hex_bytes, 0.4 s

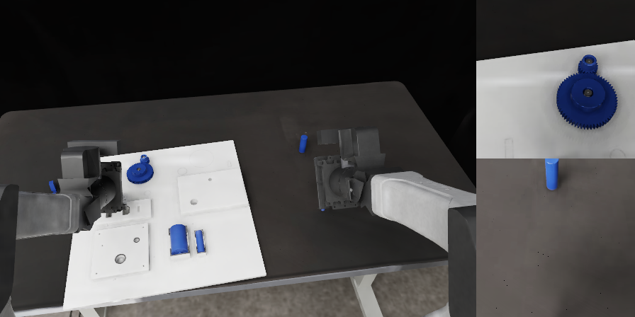R 190 643 481, -9 73 68, 99 1 13, 37. L -270 673 509, -1 61 79, 100 0 1, 10. Camera 707, 0 73 68, 100 1 0

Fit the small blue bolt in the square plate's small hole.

6EF80590780D7DC80D7EE81080382A7FD7FF7FBFFF
